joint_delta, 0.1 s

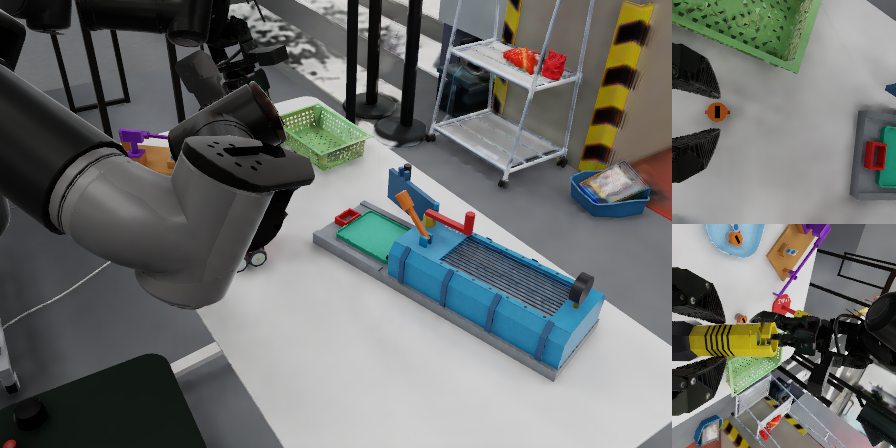R joints -64 -58 86 -132 -37 24 -5, 419 37 226, 47 77 -43, 85 -27 46, 34. L joints -54 48 -60 -90 15 52 -54, 524 233 70, 16 -34 -93, -91 -42 0, 33. Camera 63 -853 722, 40 70 -59, 87 -50 0

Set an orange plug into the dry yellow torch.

R502500498500501501501466 L500500500501499497500501
